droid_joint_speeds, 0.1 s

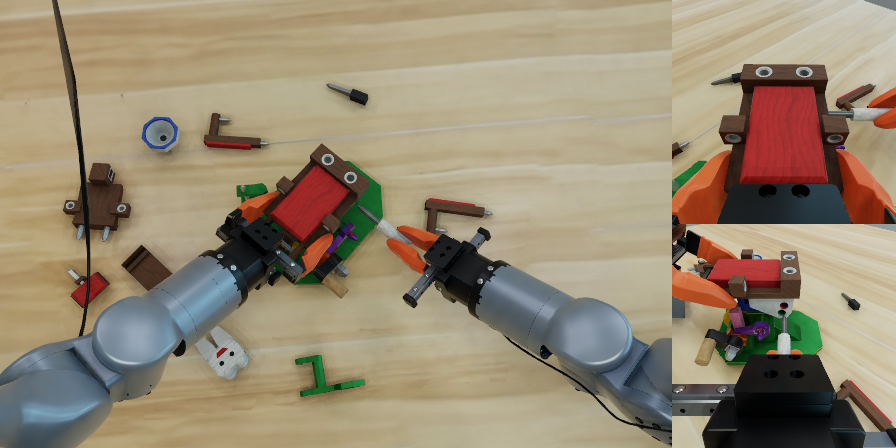R joints 45 113 -20 -63 -1 0, 323 -87 87, 62 61 -50, 70 -71 0, 13. L joints -49 111 -38 -42 4 -2, 348 29 108, 61 -61 -51, -71 -71 0, 72. Camera 138 1 756, 30 -2 -95, -8 -100 0

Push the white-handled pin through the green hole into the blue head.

[0.01, -0.01, 0.00, 0.01, -0.01, 0.01, 1.00, 0.00, 0.00, 0.00, 0.00, 0.00, 0.00, 0.36]
